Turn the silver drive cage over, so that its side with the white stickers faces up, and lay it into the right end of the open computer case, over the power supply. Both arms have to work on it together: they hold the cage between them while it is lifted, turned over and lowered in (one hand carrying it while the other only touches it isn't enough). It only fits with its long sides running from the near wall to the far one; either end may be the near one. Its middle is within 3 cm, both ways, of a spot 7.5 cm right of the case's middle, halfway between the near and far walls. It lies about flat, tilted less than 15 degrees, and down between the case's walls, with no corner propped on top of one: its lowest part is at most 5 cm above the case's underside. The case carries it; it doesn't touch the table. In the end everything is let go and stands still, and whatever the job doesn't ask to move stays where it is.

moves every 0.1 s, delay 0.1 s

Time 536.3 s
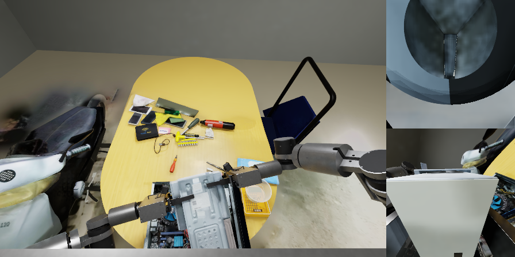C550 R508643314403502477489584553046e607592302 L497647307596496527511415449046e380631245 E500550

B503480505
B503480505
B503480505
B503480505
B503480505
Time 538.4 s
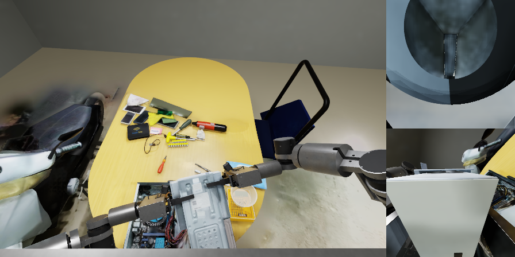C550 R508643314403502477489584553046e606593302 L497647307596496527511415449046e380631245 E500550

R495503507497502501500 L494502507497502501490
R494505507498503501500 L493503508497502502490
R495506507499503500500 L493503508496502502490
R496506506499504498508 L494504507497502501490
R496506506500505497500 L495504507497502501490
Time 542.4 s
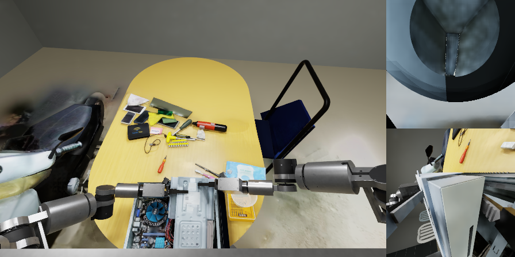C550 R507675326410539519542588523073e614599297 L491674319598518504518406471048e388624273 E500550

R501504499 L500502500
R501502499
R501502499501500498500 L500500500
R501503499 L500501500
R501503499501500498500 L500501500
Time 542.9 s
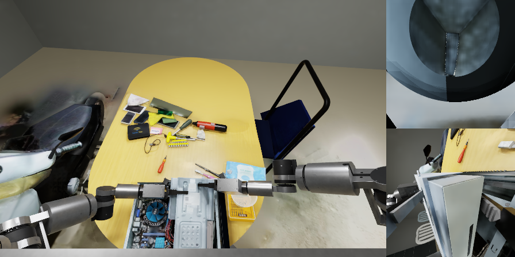C550 R507676326411540519544587523074e615600296 L491675319598518504518406471048e389624273 E500550

R501503499 L500501500
R501503499 L500501500
R501503499501500498500 L500501500
R501503499 L500501500
R501503499501500498500 L500502500
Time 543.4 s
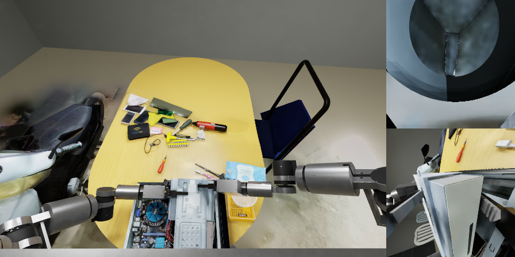C550 R507677325412542520546586523074e615600296 L491676318598518504518406471048e389624273 E500550

R501503499 L500501500
R501503499 L500501500
R501502500
hold
hold
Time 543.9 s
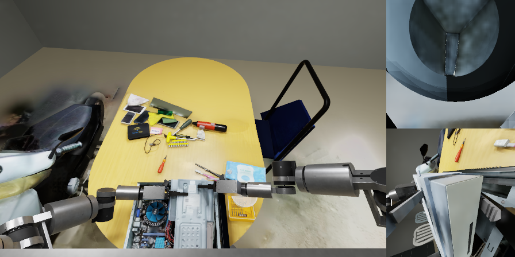C550 R507678325412543520547585523074e615600296 L491677318598518504518406471048e390624273 E500550

hold
R500503498500500499500 L499501499499500500490
R498505496 L498504497498501500490
R498506496499500500500 L498505496
R498506496 L498505497
R498506495499500499500 L498505496499500500490
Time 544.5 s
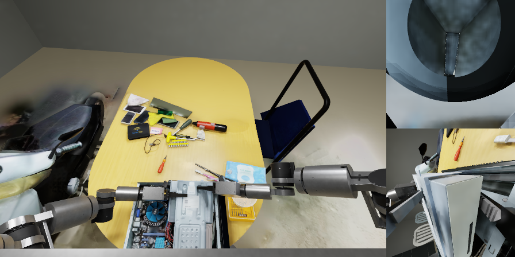C550 R506680324412544520547585522074e614601295 L490679317598518503518406472048e391623273 E500550

R498506495 L498504496
R499506498 L499506498
R500507499 L500507500
R501503499500500500514 L501503500
R500500500500500500505 L500500500 B500500500
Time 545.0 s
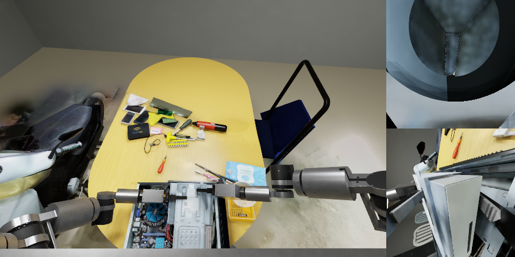C550 R506682323413544520548585520075e613602294 L490681316599517503517405473048e393623274 E500550

R500500500 L500500500
hold
hold
hold
hold
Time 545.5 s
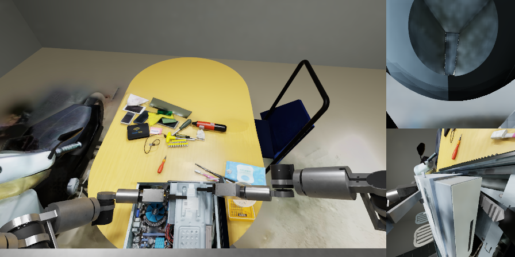C550 R507682323413544520548585520079e613602294 L490681316598517503518405474048e394623274 E500550

R502499500
R504498499 L499500499
R506497498
R507496499
R508496499
R508496499
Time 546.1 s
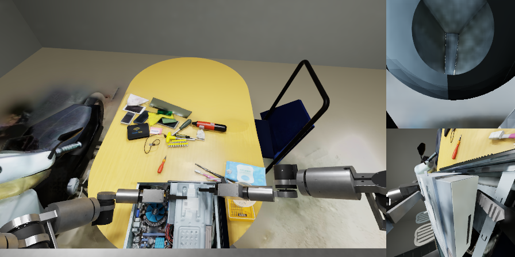C550 R509680322413544520548586520079e616601294 L490681316598517503517405473047e394623274 E500550

R509494498 L502500500
R511492498 L504500500499500501490
R508494499 L504500500
R508494499 L505500500499500501490
R510492498 L507499501499500502490
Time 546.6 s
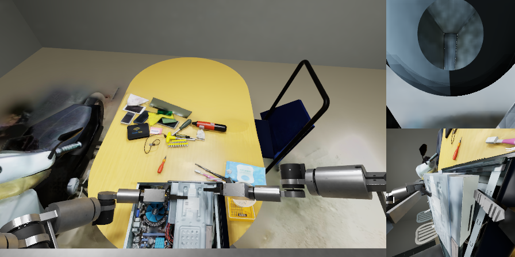C550 R513677321412544520547586520079e622599294 L491682316598519503519405475046e394623274 E500550

R508494500 L505499500
R507494500 L505500500499500501490
R509492498 L507500500
R508494499 L505499500500500501490
R507494500 L505499500499500501490
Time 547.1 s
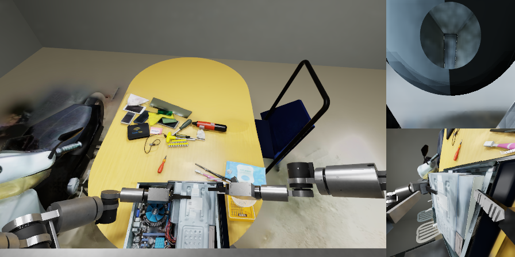C550 R517673320412544520547586520079e628597294 L494682316598522503522405476046e395623274 E500550

R508493499 L506500500499500501490
R508494499 L506499500499500501490
R506494499 L502501501499498506532
R505494500 L499504501500497511532
R505494500 L497506500502498513522
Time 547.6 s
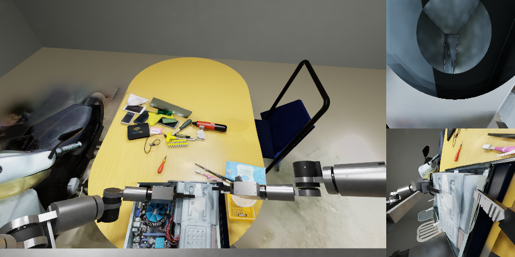C550 R521670320412544520547586520079e632594294 L496683317596529504529407479067e392624273 E500550

R504494500 L497505500501498512500
R503496500 L498502501501499507500e494500497
R502497500 L497503501501500504500e500503493
R502497500 L497503500501499503500
R502497500 L496503500501499503500
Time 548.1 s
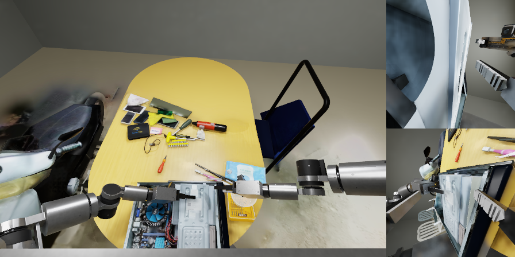C550 R522667319412544520547586520079e634593294 L495685317590543507543412479078e386624272 E500550

R502498500 L496503500
R502498500 L497503500500499502500
L498502500
R501499500 L499502501e503504493
R501498500 L499502501500499501500e504504492
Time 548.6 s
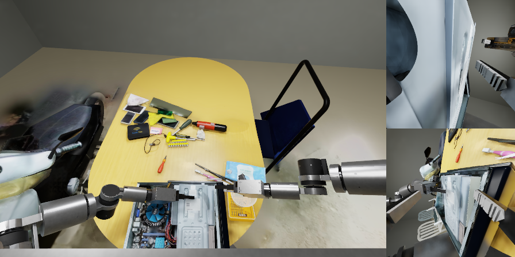C550 R523666319412544520547586520079e635592294 L493687317588546509547414480078e385624271 E500550

R502498500 L499502499
R502498500 L499502499501500502500
R501498499 L499502500
R501498500 L498502501
L499502500500499501500
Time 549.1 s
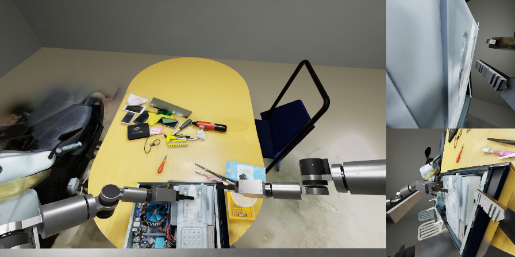C550 R523665319412544520547586520079e636591294 L492688317587548510549415479078e385625270 E500550

R501499500 L499501500
R501499500 L499501500e503503494
R502498500 Le504503493
R502498500 L500502499
R502498500
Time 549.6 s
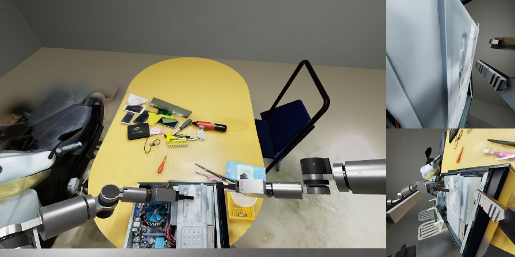C550 R524664319412544520547586520079e637591294 L492689317587549511550416480078e386625269 E500550

R501498500 L500502500500499500500
R501498500 L499502500
R501498500
hold
hold
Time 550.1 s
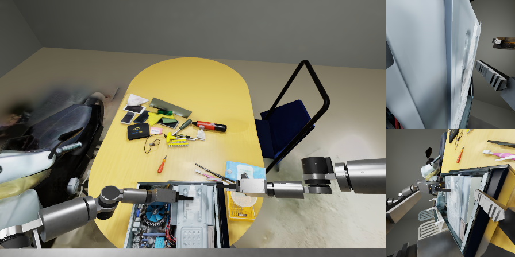C550 R524663319412544520547586520079e638590294 L492689317587549511550416480078e386626268 E500550

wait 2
R502499499 L494499499
R503497499 L488498499
R503496500 L486499499
R502497500 L491499499
R502496500 L491498498
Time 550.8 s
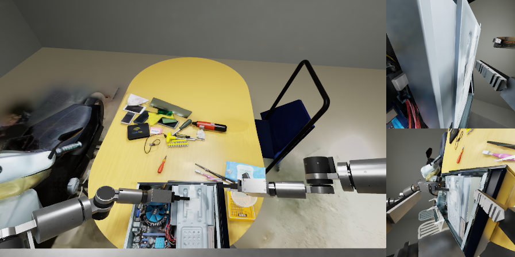C550 R525662319412544520548586520079e639589293 L488689317587549511550416480078e382626267 E500550

R503496499 L488496498
R503495500 L486496498
R502497500 L490498499
R502497500 L491497499
R503496499 L490494498
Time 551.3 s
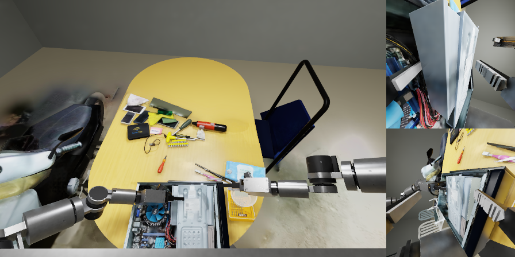C550 R527660319412544520548585521079e640587293 L482687316587549511550416480078e377625265 E500550

R503495500 L490494498
R503496500 L491495499
R502497500 L493495499
R502497500 L494494499
R502497500 L494494499
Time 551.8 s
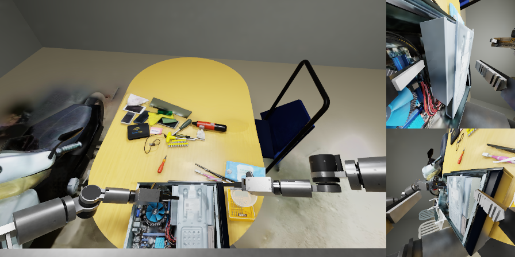C550 R528658318412544520548585521079e642586293 L478684316587548511550416480078e372623265 E500550

R502498500 L495495500
R501498499 L496496499
R501498500 L496496499
R501499500 L497496500
R501499500 L497497500
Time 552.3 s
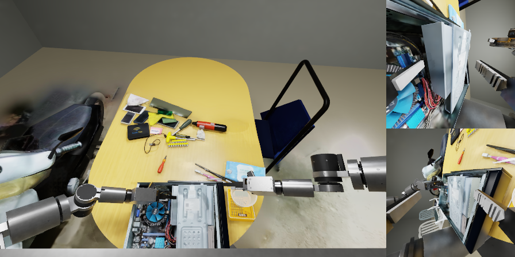C550 R529657318412544520548585521079e643585293 L476682315587548511550416480078e368622265 E500550

R501498500 L498497499
L498496499
L498497500e494495504
R500499499 L498497500
R501499500 L498497501
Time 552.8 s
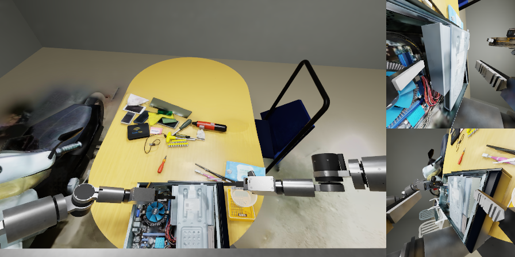C550 R529657318412544520548585521079e643585293 L475680315587549511550416480078e366621265 E500550

R501499500 L499498500
L499498500
L499497500
R501499500 L499497500
L499498500
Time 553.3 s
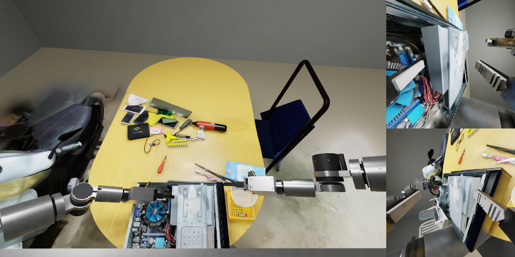C550 R529657318412544520548585521079e643584293 L474679315587549511550416480078e365620266 E500550

R500499500 L499498500
R500499499 L499498500
R501498499 L499498500
L499497500
L499497499
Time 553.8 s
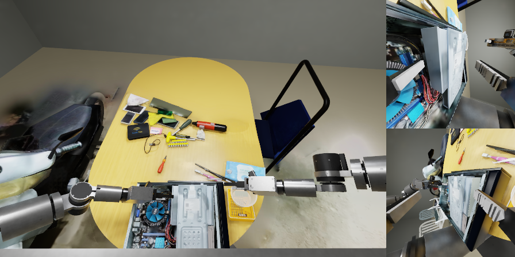C550 R529656318412544520548585521079e644584293 L474678315587549511550416480078e364620266 E500550

L499499500
hold
hold
hold
hold
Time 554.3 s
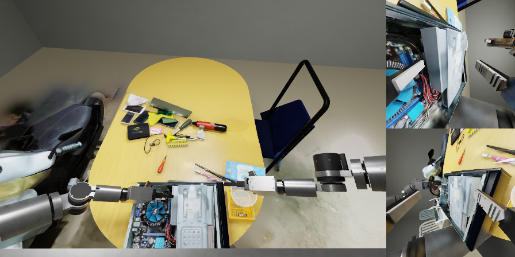C550 R529656318412544520548586521079e644584293 L473677315587549511550416480078e363619266 E500550

hold
hold
hold
hold
hold
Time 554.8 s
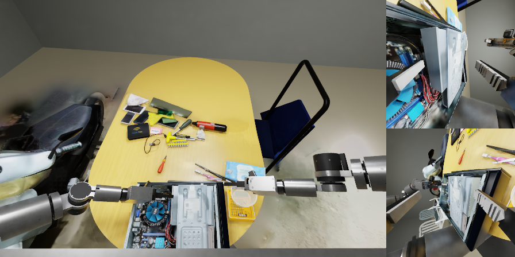C550 R529656318412544520548586521079e644584293 L473677315587549511550416480078e363619266 E500550

hold
hold
hold
hold
hold
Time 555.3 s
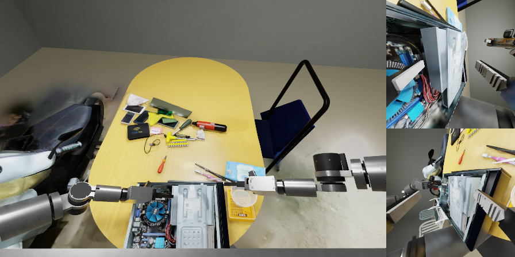C550 R529656318412544520548586521079e644584293 L473677315587549511550416480078e363619266 E500550

done
